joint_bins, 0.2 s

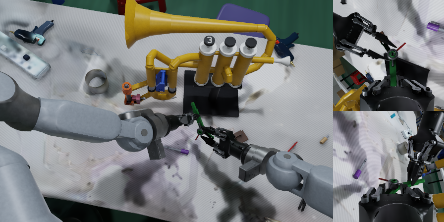R joints 0 39 -78 106 -1 -2 1, 453 8 130, 42 77 -49, 60 17 78, 34. L joints 149 43 -72 -115 29 22 10, 495 43 156, 56 -53 -64, -3 76 -65, 16. Camera 95 58 1046, 41 9 -91, 21 -98 0

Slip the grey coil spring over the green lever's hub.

128 128 128 127 128 128 128 102 128 128 128 128 128 128 128 0
